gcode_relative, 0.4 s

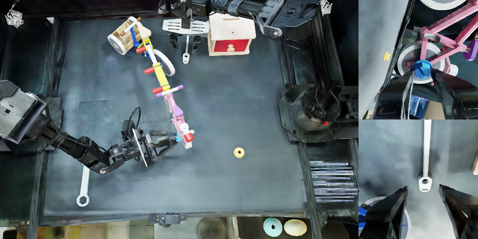R 250 -58 37, -17 2 -98, -12 -99 0, 48. L -91 -12 102, 35 -94 -4, 37 10 92, 24. Camera -290 -27 914, 30 0 -95, -3 -100 -1

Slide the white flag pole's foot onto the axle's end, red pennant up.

T1 G91 G1 X-2.2 Y1.1 Z-9.4 A-0.1 B-0.5 C0.2 S48.0
T2 G91 G1 X0.0 Y0.0 Z0.0 A0.0 B0.0 C0.0 S0.0
